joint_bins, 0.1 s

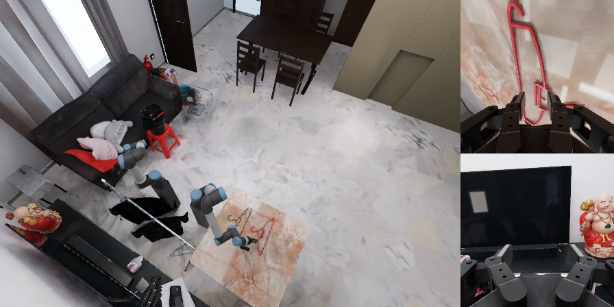R joints -306 -85 125 -45 -33 -172, 153 -621 984, 100 -4 -6, -5 -100 -5, 72. L joints -123 -57 105 -149 -50 52, 103 934 821, -46 47 -75, 0 -84 -54, 30. Camera 608 923 3115, -47 -23 -85, -44 90 0

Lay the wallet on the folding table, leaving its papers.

128 128 128 128 128 128 217 128 127 128 129 128 128 102
